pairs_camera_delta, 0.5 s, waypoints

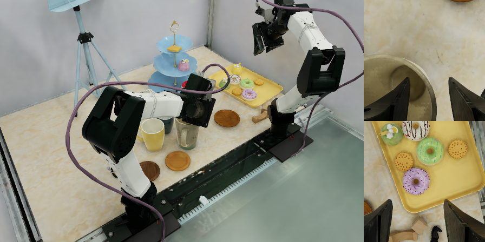R 316 -283 1154, -25 9 96, 93 -24 27, 52. L 64 -1 1024, 30 3 95, 91 28 -30, 39. Camera 797, 0 -75 -66

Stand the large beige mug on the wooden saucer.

R: position x=+0 y=+0 z=+0 grip=+1 | L: position x=+1 y=-1 z=+0 rotation rx=-0.1 ry=+0.5 rz=-0.5 grip=+1
